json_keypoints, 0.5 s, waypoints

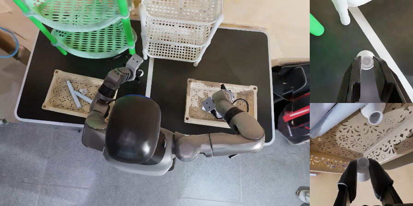R 229 -339 114, 25 -43 -87, 87 50 0, 17. L 333 63 66, 50 -36 -79, -54 -84 4, 17. Camera -27 -35 920, 24 1 -97, 10 -99 2
{"right": {"points": [199.1, -287.8, 217.8, 213.2, -348.5, 113.6, 244.9, -330.2, 113.7]}, "left": {"points": [273.3, 106.0, 161.1, 323.0, 47.6, 67.0, 342.8, 78.6, 65.4]}}

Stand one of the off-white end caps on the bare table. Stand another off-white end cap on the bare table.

{"right": {"points": [199.0, -287.7, 217.8, 220.4, -344.2, 113.6, 237.7, -334.2, 113.7]}, "left": {"points": [283.9, 80.8, 151.0, 333.6, 38.6, 49.7, 343.5, 56.0, 49.3]}}
